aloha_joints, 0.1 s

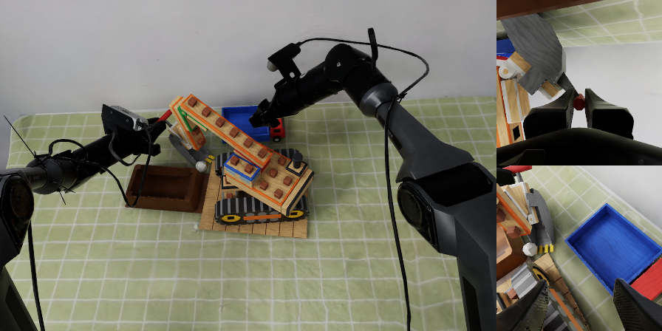R joints 19 137 -126 37 59 -37, 508 2 133, 20 63 -75, 78 -56 -26, 54. L joints 12 123 -65 64 -50 -43, 519 235 95, 75 -56 -34, 56 82 -11, 11. Camera 13 -3 711, 54 5 -84, 1 -100 -5
[0.205, 2.154, -1.143, 1.122, -0.875, -0.752, 0.11, 0.325, 2.394, -2.201, 0.640, 1.037, -0.653, 0.54]

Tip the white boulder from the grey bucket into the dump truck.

[0.213, 2.147, -1.135, 1.126, -0.882, -0.768, 0.07, 0.325, 2.394, -2.201, 0.640, 1.037, -0.653, 0.55]
